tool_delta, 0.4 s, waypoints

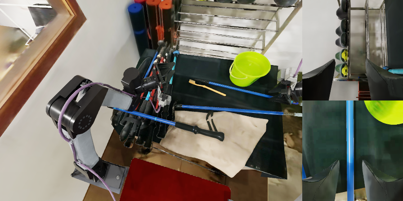R 456 623 297, -67 67 33, 36 -9 93, 38. L 29 501 390, 96 0 28, 0 100 0, 51. Camera 644, -12 89 44, 99 13 0

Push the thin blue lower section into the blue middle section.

R498500501500500500462 L500500500500500500499
